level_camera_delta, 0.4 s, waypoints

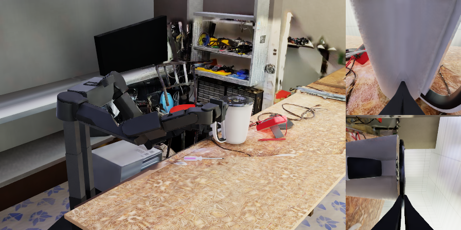R 244 605 1786, 61 0 79, 1 -100 -1, 4. L 229 753 1901, 95 -1 -32, -32 0 -95, 0. Base. Camera 820, 0 34 94, 100 0 0

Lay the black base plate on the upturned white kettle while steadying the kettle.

R507498510500500500501 L500500500500500500500
